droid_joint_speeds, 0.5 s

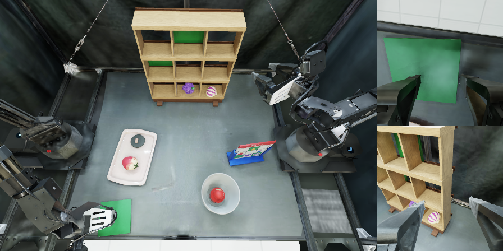R joints 21 -44 57 -83 76 103, 143 -237 309, 83 52 -17, 53 -85 0, 60. L joints -57 10 36 9 42 18, -256 265 16, 2 -10 -99, -12 99 -11, 56. Camera -259 -7 723, 46 -1 -89, 1 -100 2

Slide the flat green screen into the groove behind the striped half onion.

[0.00, 0.00, 0.00, 0.00, 0.00, 0.00, 0.00, 0.18, 0.08, -0.13, -0.02, 0.03, 0.19, 0.10]
